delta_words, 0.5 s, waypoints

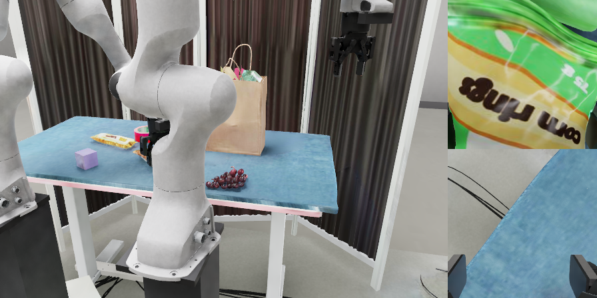R 348 177 1013, -1 100 0, -91 -1 -42, 70. L -201 482 1096, 2 100 -2, -76 1 -65, 80. Camera 504, 0 37 93, 100 0 0

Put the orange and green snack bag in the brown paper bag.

R right 0 open 1 L right 11 up 190 away 102 tipaway 4 cw 3 tipleft 2 open 1
